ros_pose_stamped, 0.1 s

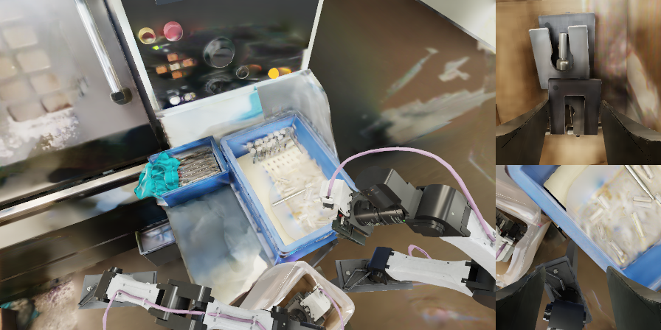R 93 -234 372, 20 53 -83, 94 -35 0, 62. L -111 -158 43, 27 -52 -81, -81 -58 10, 50. Camera -96 4 1068, 46 -2 -89, -6 -100 0
right_pose: {position: {x: 0.0929, y: -0.2340, z: 0.3724}, orientation: {x: -0.784, y: -0.546, z: -0.243, w: 0.168}}
right_gripper: {position: 0.0623}
left_pose: {position: {x: -0.1110, y: -0.1583, z: 0.0432}, orientation: {x: 0.854, y: -0.419, z: 0.249, w: 0.182}}
left_gripper: {position: 0.0499}

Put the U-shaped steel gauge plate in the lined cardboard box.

right_pose: {position: {x: 0.0928, y: -0.2340, z: 0.3724}, orientation: {x: -0.784, y: -0.546, z: -0.244, w: 0.168}}
right_gripper: {position: 0.0625}
left_pose: {position: {x: -0.1120, y: -0.1611, z: 0.0457}, orientation: {x: 0.854, y: -0.417, z: 0.250, w: 0.188}}
left_gripper: {position: 0.0643}
